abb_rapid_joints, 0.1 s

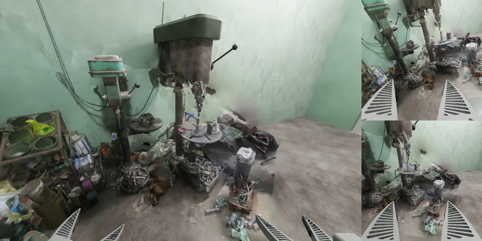R joints -149 7 8 -168 7 0 8, 280 -261 130, 93 -1 -36, -1 -100 0, 119. L joints 146 -16 -7 -165 15 -5 -19, 278 245 119, 93 -4 -37, -15 -95 -27, 119. Base. Camera 28 25 546, 91 -1 -42, 0 -100 1
T_ROB_R: MoveAbsJ [-148.9,6.7,7.8,-167.7,6.7,0.1,7.7], vmax, fine, tool0;
T_ROB_R: g_MoveTo 119.2;
T_ROB_L: MoveAbsJ [146.3,-16.4,-6.6,-165.5,14.9,-5.5,-18.8], vmax, fine, tool0;
T_ROB_L: g_MoveTo 118.7;
Set_base [0.0,0.0,0.0];

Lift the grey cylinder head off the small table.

Set_base [9.3,2.7,-0.8];
